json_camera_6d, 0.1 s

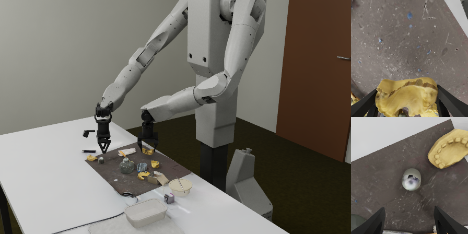R -375 169 1944, -4 97 25, -23 -26 94, 57. L -145 176 1977, -2 91 42, 100 -1 7, 63. Base. Head 0 57. Camera 901, 0 -94 -34
{"right": {"position": [-0.375, 0.169, 1.944], "rotation": [-0.972, 0.020, -0.236, -0.233, -0.257, 0.938], "gripper": 0.057}, "left": {"position": [-0.145, 0.176, 1.977], "rotation": [-0.066, -0.417, 0.906, 0.998, -0.009, 0.068], "gripper": 0.063}, "base": [0.000, 0.000, 0.000], "head": [0.000, 1.000]}

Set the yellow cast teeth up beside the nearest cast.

{"right": {"position": [-0.382, 0.179, 1.951], "rotation": [-0.971, 0.006, -0.239, -0.229, -0.315, 0.921], "gripper": 0.058}, "left": {"position": [-0.149, 0.181, 1.977], "rotation": [-0.053, -0.371, 0.927, 0.998, -0.007, 0.054], "gripper": 0.050}, "base": [0.000, 0.000, 0.000], "head": [0.000, 1.002]}
